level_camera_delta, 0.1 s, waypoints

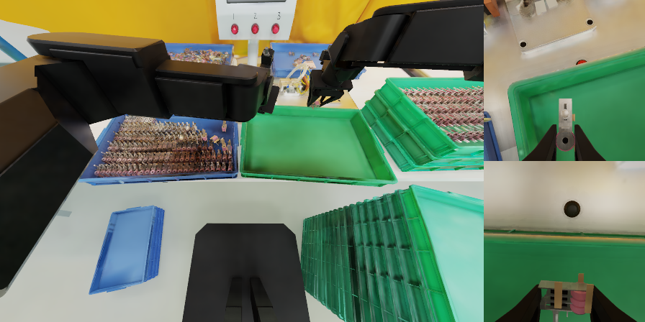R 244 292 391, 0 98 18, 100 1 -4, 35. L 59 285 372, 22 76 61, 94 0 -35, 12. Base. Camera 379, 0 87 50, 100 0 0

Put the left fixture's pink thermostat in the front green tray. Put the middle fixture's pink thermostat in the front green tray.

R532502476502498499465 L523511482500498500488 B500500500
